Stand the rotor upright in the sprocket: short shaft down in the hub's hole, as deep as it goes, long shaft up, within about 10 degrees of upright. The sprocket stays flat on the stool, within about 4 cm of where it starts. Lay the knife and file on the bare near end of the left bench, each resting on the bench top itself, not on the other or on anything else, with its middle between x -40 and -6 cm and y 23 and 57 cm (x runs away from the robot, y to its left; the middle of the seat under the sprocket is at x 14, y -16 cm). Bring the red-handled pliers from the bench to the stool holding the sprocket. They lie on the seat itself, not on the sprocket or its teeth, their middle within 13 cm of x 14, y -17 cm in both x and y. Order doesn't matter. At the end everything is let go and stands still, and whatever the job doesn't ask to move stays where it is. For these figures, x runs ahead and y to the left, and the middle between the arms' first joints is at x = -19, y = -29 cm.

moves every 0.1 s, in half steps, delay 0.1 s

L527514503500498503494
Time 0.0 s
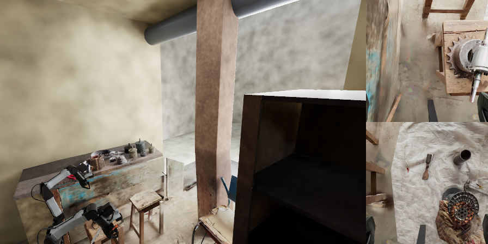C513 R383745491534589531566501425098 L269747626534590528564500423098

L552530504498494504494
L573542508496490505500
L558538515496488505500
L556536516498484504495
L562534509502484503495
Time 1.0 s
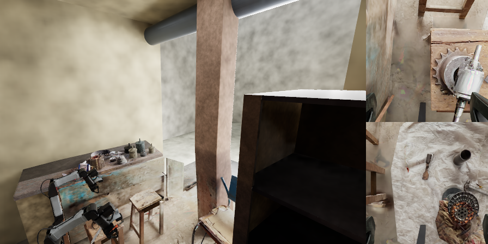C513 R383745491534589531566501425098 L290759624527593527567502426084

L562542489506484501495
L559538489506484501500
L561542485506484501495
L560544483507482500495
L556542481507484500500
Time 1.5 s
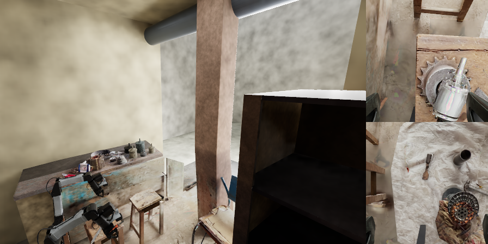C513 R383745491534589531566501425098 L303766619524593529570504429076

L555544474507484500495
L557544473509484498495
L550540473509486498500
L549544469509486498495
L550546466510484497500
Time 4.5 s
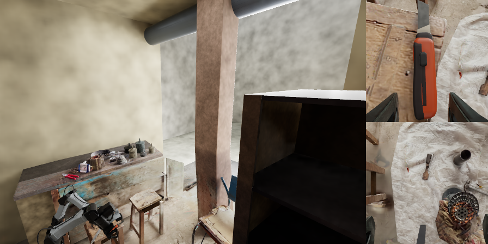C513 R383745491534589531566501425098 L338803564536579549581500441045

L496510505508496501500
L493512508510496503500
L493512508510496503500
L493512508508496504500
L493512508508498504500
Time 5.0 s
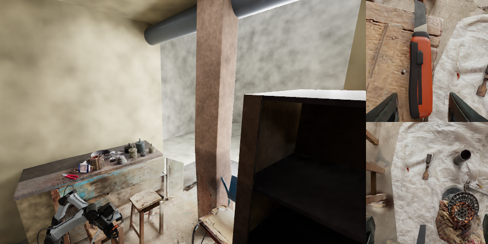C513 R383745491534589531566501425098 L339804563537579549581499441045

L493510508508498504500
L494504505505498504500
L495500504
hold
hold
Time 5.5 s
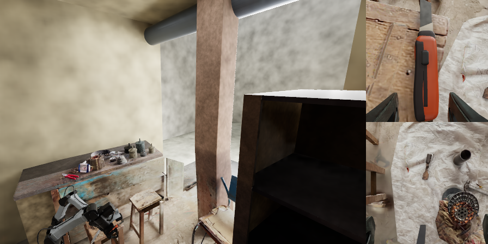C513 R383745491534589531566501425098 L338805564535578553582502442045

L503496500
L504496499
L504496499
hold
hold
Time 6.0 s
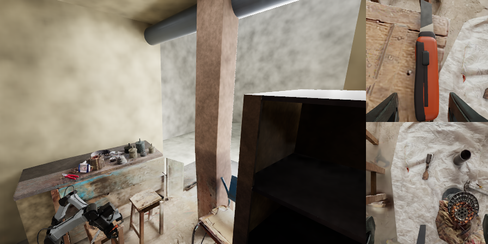C513 R383745491534589531566501425098 L338805564535577553582502443045

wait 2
L508526511
L519552523
L527574530
L527586540
L519570533
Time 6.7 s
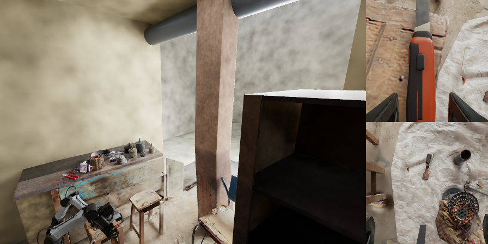C513 R383745491534589531566501425098 L341811566535577553582502443045

L517548520
L512526506
L508518501
L501518502
L498520504
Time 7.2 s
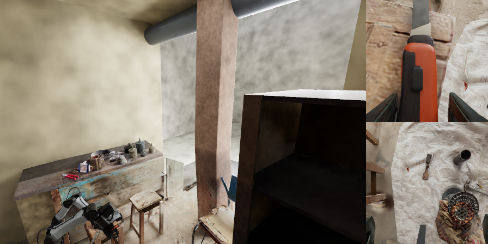C513 R383745491534589531566501425098 L344818569536576554582501443045

L494520505498502504460
L494518505498502504460
L494516505498502504471
L492518503498502504470
L492516503498502504470
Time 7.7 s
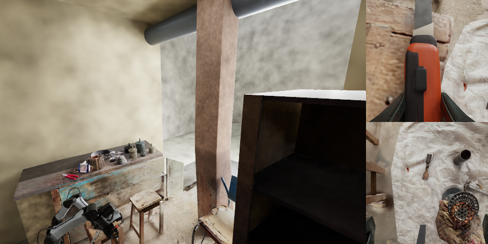C513 R383745491534589531566501425098 L344818569536576554582501443031

L491492504
L492468506
L490432503
L492396499
L494358495
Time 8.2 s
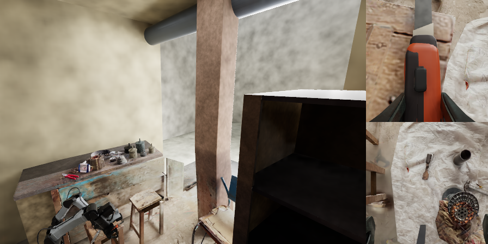C513 R383745491534589531566501425098 L342817570533578554582506442031

L498328491497500492490
L497358492496500491490
L488364491498500494490
L483370490
L486396491
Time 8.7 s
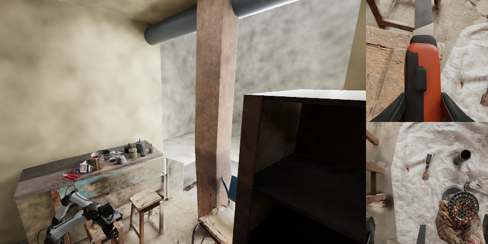C513 R383745491534589531566501425098 L344796569534578553582503442031

L486422495
L482454496
L486462495
L494460492497498492490
L497460492498498491490
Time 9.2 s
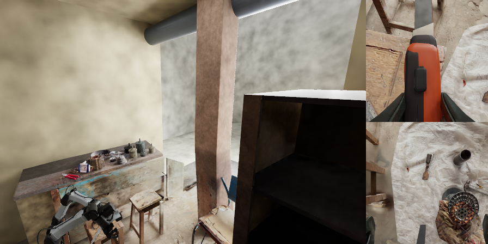C513 R383745491534589531566501425098 L342790570532578554582506443031

L500458493497500490490
L502464493497500490490
L503476498498500494490
L503492500
L501506502
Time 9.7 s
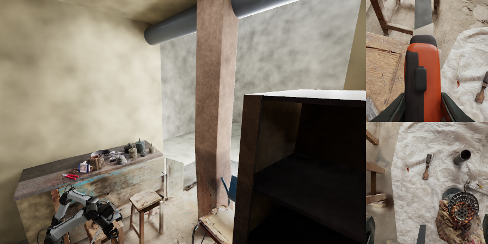C513 R383745491534589531566501425098 L342784568535577552582501443031

L498512501
L500510500
L500510500
L500510500
L501510502
L501510502
L501510502
L500510500
L502510499
L500510500
L501508502
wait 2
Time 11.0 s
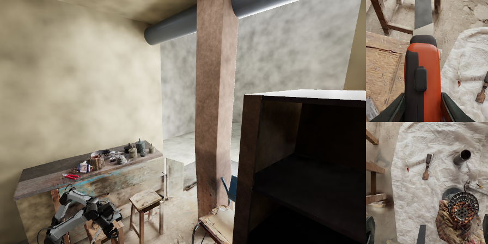C513 R383745491534589531566501425098 L342784568535578553582502443031

hold
L492478536499496498490
L482456573497492500490
L473442592497492500490
L466426599499490498490
L464418586498494497490
L460422571498498497490
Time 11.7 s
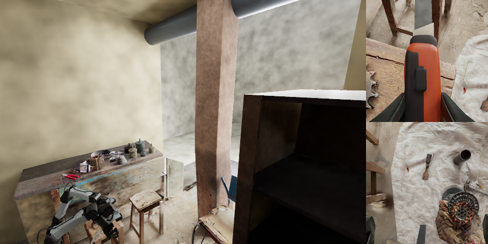C513 R383745491534589531566501425098 L340780582530579554586502448031

L458428568499498498490
L456428569499498498490
L450430571499496498490
L448432568
L447430566498496497490
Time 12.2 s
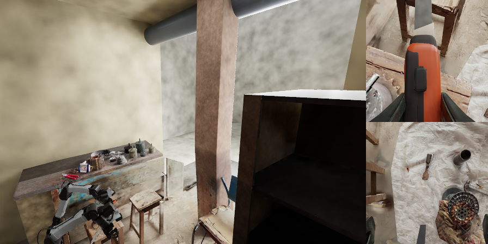C513 R383745491534589531566501425098 L334771596528579554588502452031

L442430563
L439432562499498498490
L439432559500498497490
L434434556500498497490
L435432553501498494490
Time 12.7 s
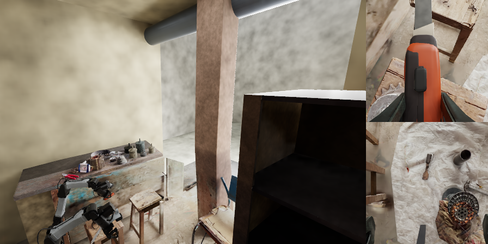C513 R383745491534589531566501425098 L324762610525580555590501457031

L432432550501498494490
L428432548501498494490
L426436544502498496490
L425438543502498496490
L422436540501498494490
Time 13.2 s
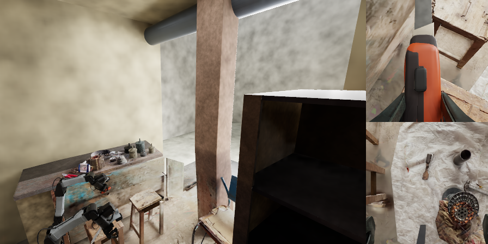C513 R383745491534589531566501425098 L311752623523579556592500462031

L420438536502498493490
L420436534502498493490
L419436528505498494490
L418440523504498495490
L418440520505498494490
